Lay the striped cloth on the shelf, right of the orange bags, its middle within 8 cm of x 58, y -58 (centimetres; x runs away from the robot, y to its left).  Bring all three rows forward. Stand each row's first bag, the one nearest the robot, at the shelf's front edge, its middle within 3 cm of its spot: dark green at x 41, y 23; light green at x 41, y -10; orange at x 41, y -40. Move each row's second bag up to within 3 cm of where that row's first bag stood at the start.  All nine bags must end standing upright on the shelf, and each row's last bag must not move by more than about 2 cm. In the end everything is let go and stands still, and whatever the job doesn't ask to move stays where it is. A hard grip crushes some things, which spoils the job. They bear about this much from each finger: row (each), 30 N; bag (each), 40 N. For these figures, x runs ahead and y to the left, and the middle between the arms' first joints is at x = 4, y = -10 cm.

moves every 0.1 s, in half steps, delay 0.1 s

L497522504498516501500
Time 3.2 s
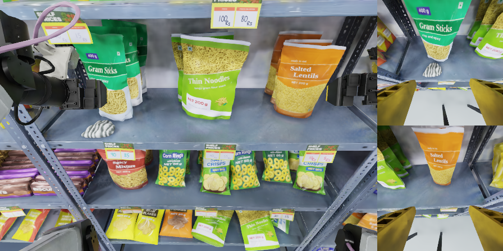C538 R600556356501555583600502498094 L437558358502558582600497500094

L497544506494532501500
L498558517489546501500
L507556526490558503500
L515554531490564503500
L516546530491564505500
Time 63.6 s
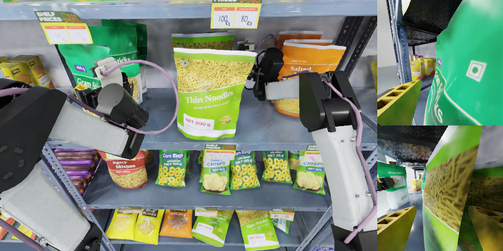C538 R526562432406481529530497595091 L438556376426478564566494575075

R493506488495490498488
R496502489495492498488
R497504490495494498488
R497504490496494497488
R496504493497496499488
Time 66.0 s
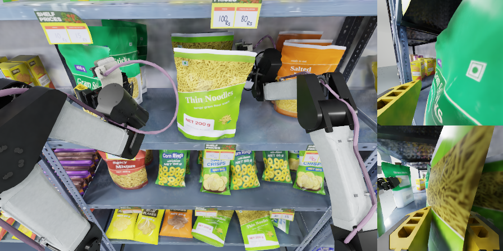C538 R525563430405482525525500597033 L438556376426478564566494575075

R500494500500502500494
R500494500500500500504
R500494500
R500492500
R500492500
R500478500500500500504
R500464500
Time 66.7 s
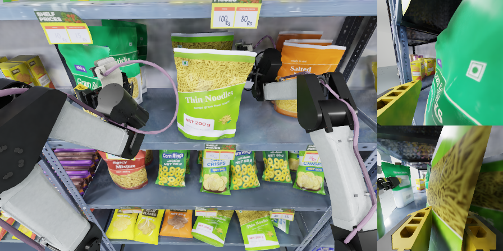C538 R525563430405482525525500597031 L438556376426478564566494575075

R500454500
R502444499
R503444496505500502500
R502446492510500501500
R501446490513500502500
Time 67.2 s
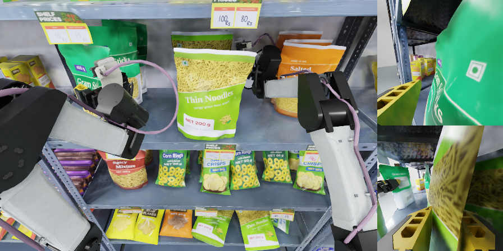C538 R525563432405485526525506597030 L438556376426478564566494575075

R503448489515500503500
R503448489515500503500
R503446489515500503504
R503448489515500503500
R503450489515500503500
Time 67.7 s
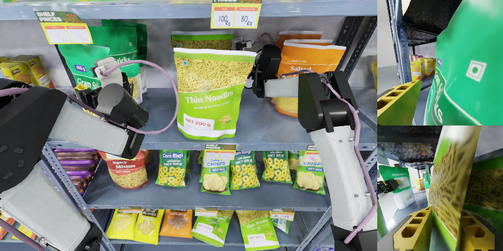C538 R525562432405485526525506597029 L438556376426478564566494575075

R501458490513500502500
R502472492510500501500
R501488497507500501500
hold
R499510503
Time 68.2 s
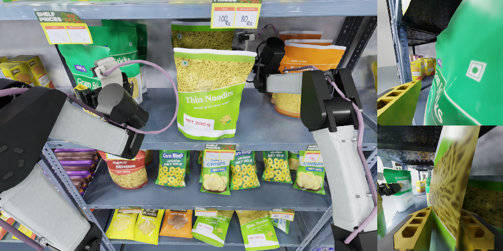C538 R525554430405482525525499597029 L438556376426478564566494575075

R500514504
R500514504
R500514504
R500514504
R500514504
R500514504
R500512504
R500512504
R500512504
R500512504
R500512504
R500512504
R506512474497498499500
R510512442497496499500
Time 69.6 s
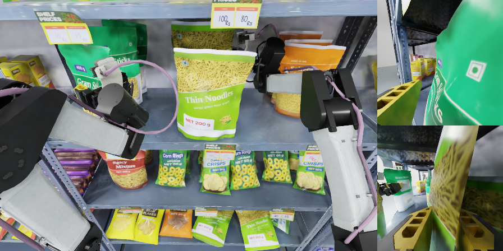C538 R525555430405482525525499597029 L438556376426478564566494575075

R512506434
R515472414505492502500
R515454407510490501500
R513456420510490501500
R511456428511492503500
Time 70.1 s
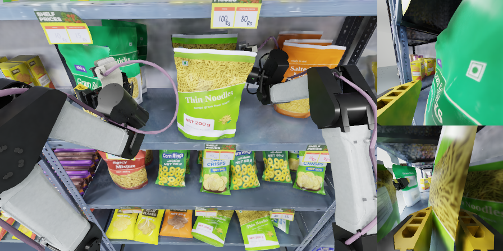C538 R527562417403484521521504598029 L438556376426478564566494575075

R512456434511494503500
R511462446508496502500
R513472461508498502500
R513482474508500502500
R515486481
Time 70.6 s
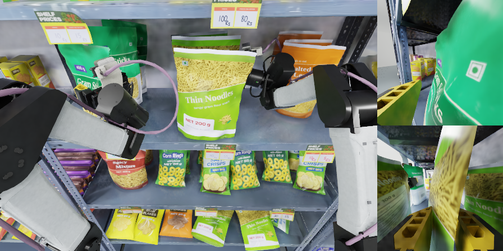C538 R527562411403483518518501598028 L438556376426478564566494575075

R518490483
R520492487
R523496488
R521498489
R519502489
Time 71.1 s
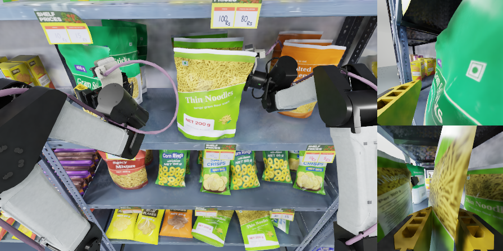C538 R530562410403482517518498598028 L438556376426478564566494575075

R518504490
R516506491
R512506493
R511504496494502501500
R510504497494502501540
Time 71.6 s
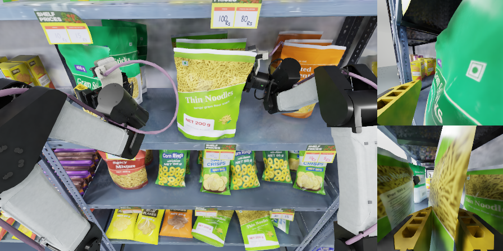C538 R531562409403482516517496598036 L438556376426478564566494575075

R508504498494502501540
R509506500491502500524
R508510502488502500500
R508510502488502500500
R505506502491502500500
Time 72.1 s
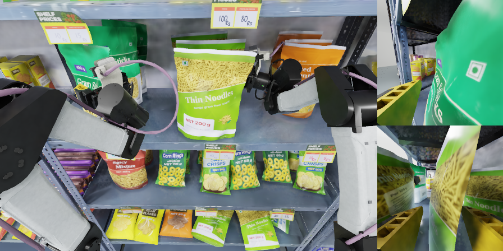C538 R532563409403481517518497598068 L438556376426478564566494575075

R503500501493500499500
R499496498
R499492498
R499492498
R499496498
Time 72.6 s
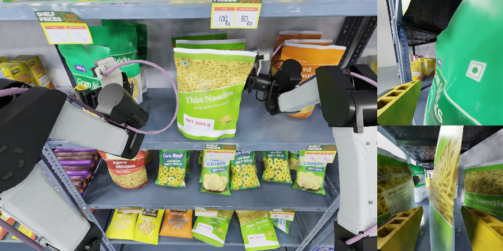C538 R532563409403482518518500598068 L438556376426478564566494575075

hold
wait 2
R525500496504506498500
R552498490504512498500
R577494483505518497506
R589486479509522495506
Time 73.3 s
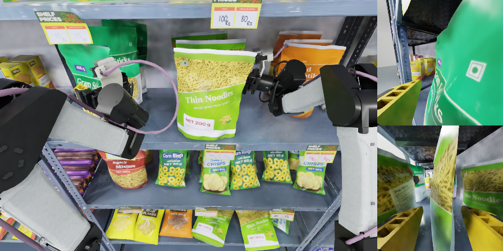C538 R541564407405483525525503597072 L438556376426478564566494575075

R581484477513520495500
R573486471512520493500
R572494470510522492500
R576498468510524492500
R579496470510526492500
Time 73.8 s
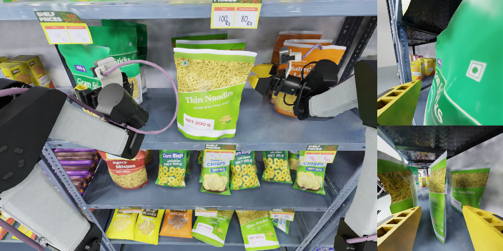C538 R556561402409485538539499592073 L438556376426478564566494575075

R580496472510528492500
R580498472507530492500
R580498472507530492505
R581498474507530492505
R581502477505530493500
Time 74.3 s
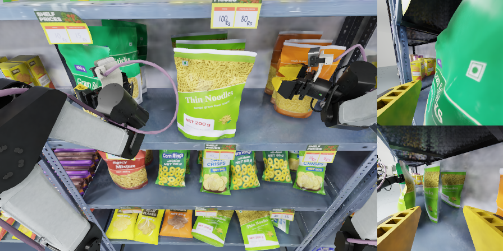C538 R574558394418487555556492582078 L438556376426478564566494575075

R582504478502530495500
R583504477500528496500
R583502477500526496500
R584502479499526498508
R583502480499524498508
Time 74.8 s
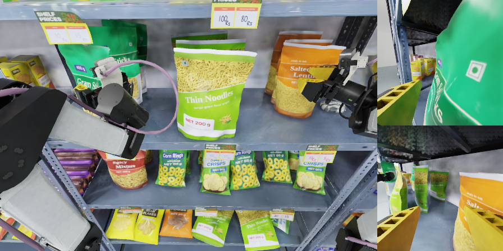C538 R592557389431488571572490569081 L438556376426478564566494575075

R581502481499524498505
R582496496497522499507
R577494508496520497507
R571492521496516497500
R553490521500512496500
